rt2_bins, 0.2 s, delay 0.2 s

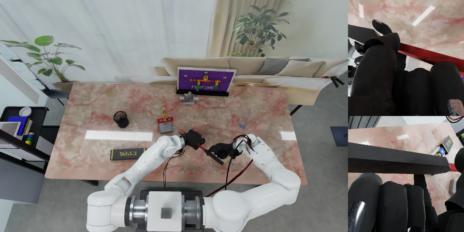R 327 -240 119, -17 97 17, -5 -18 98, 47, tips -12 -123 196, 1 -180 192, -26 -133 97, -14 -131 88, 7 -125 77. L 369 -177 136, -30 -46 -84, 83 -56 2, 7, tips -31 140 188, -29 142 179, -41 124 94, -31 125 85, -12 122 85. Camera -35 -34 1326, 45 1 -89, 2 -100 0

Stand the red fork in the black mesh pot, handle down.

0 139 121 124 122 108 131 109 128 128 128 128 128 128 128 128 128 128 128 128 128 128 128 128 133 130 130 126 128 255 128 128 128 128 128 128 128 128 128 128 128 128 128 128 128
